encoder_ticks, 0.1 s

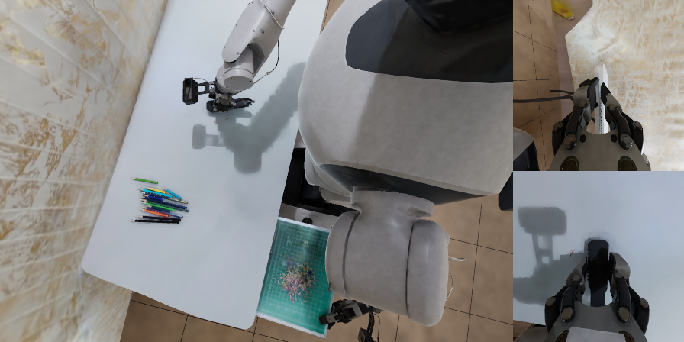R joints -37 -48 6 -108 -24 55 48, 368 -118 34, 37 8 -93, 22 -98 0, 36. L joints 118 -100 -162 -41 -50 -57 -82, -91 499 12, 82 56 -12, 15 -1 99, 2. Camera 170 210 851, 3 -15 -99, -98 -18 0
1628,1504,2120,821,1773,2677,2589,36,3394,908,210,1579,1479,1398,1121,2

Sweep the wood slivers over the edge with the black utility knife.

1596,1496,2140,838,1755,2666,2594,0,3394,908,210,1579,1479,1398,1121,0
